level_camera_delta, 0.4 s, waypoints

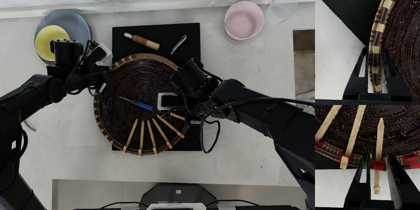R 26 633 32, -26 97 0, 5 1 100, 21. L -221 658 145, 33 88 33, 72 0 -70, 14. Camera 706, -10 99 5, 100 10 0

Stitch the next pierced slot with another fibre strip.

R495524501500500500498 L504501497499501500486
